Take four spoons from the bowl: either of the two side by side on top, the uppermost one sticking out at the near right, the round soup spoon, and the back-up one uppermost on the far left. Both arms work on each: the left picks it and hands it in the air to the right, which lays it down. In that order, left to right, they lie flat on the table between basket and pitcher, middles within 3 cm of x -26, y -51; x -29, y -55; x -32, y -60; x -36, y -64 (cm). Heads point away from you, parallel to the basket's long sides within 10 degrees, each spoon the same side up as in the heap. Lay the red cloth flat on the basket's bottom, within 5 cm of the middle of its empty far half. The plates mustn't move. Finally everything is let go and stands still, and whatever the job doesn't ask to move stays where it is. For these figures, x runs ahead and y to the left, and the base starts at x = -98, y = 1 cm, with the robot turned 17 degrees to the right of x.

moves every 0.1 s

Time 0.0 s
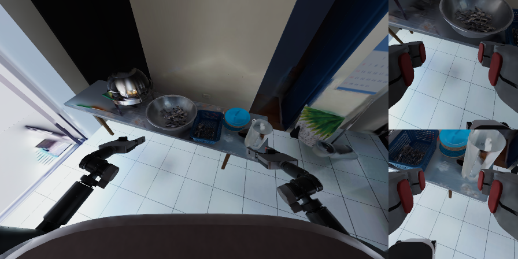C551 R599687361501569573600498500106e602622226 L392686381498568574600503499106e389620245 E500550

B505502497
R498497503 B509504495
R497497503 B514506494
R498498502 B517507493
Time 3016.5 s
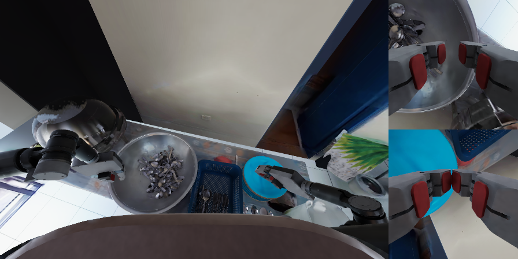C551 R592686324477580555428448545013e568615233 L396680310490599507403491478028e355582274 E500550

B496493522
L500500500500500500506 B496493522
L500500499500500500505 B496493521
B496493521
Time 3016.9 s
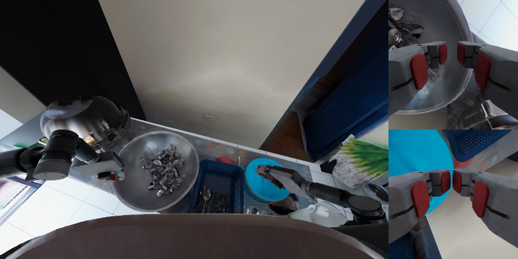C550 R596683329476580555428448545014e573612239 L400678314490599507403491477027e360580277 E500550

L499499500500500500505 B496493521
L499499500500500500506 B496493521
B496494521
B496494521
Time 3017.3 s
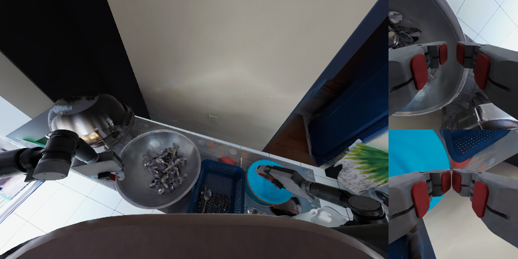C550 R596683329476580555428448545014e573612239 L400678314489599507403491477029e360579277 E500550

L500500500500500500507 B497493521
B497493521
B496493522
L500499500500500500509 B496493522
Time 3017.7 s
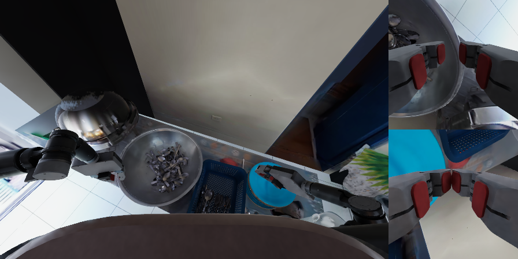C551 R593685324477580555428448545013e570614234 L397680311489599507403491478033e357582274 E500550

B496493521
B496493521
L500500500500500500506 B496493521
B496493521
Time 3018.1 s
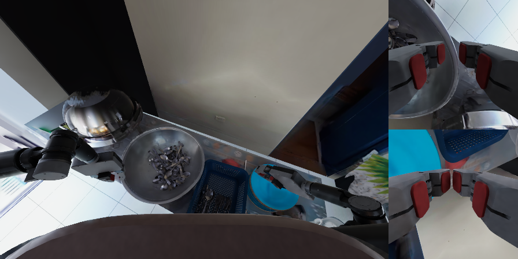C551 R593685324477580555428448546015e570614234 L398680311489599507403491478033e357582275 E500550

B496493521
B496494521
L500499500500500500508 B496494521
B496494521
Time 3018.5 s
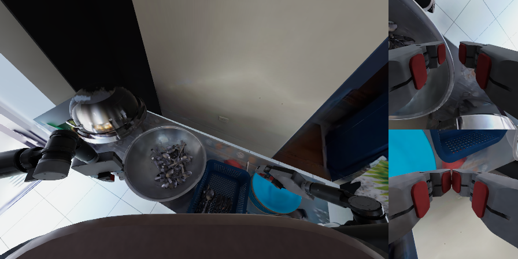C550 R589685323477580556428448546013e565613233 L393679312490599507403491479032e352581275 E500550

B496493522
L500500500500500500506 B496493522
B496493521
B496493521
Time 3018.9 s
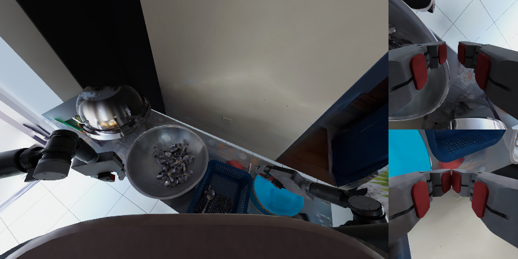C550 R589685323477580555428448546013e565613233 L393679311490599507403491479026e352581275 E500550

B496493521
L500499500500500500507 B496493521
B496493521
B496493521
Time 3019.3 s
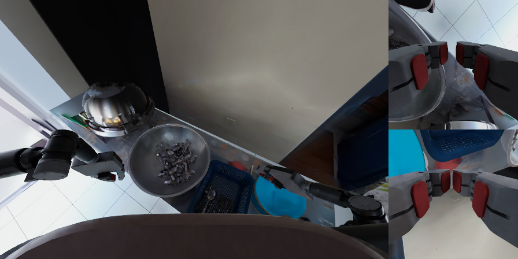C550 R589685323477580555428448546015e565613233 L393679311490599507403491479028e352581275 E500550

L500500500500500500508 B496494521
B496494521
B496494521
L500499500500500500506 B495493521
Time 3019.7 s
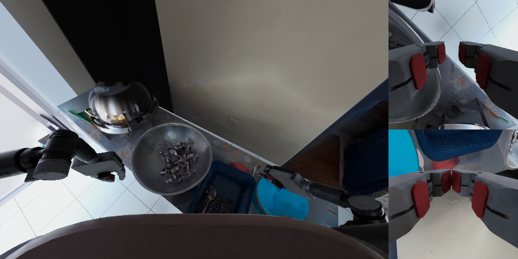C552 R593689325477580555428448545014e570617235 L398683312490599507403491478032e357585275 E500550

B495493522
B495493522
L499500500500500500505 B496493522
L500499500500500500506 B496493521
